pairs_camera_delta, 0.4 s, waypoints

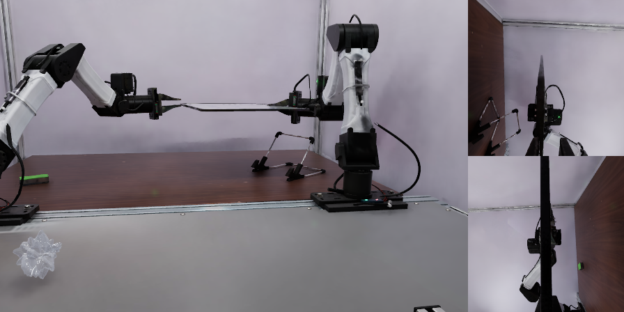R 122 -160 1236, -94 -8 33, -3 99 16, 4. L -191 -178 1285, 90 -10 42, -4 -99 -15, 16. Camera 270, 0 -98 -18

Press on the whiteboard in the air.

R: position x=-5 y=+3 z=-7 rotation rx=-0.2 ry=-1.9 rz=-0.4 grip=-4 | L: position x=+19 y=+11 z=-5 rotation rx=-1.6 ry=+1.3 rz=+0.8 grip=-16
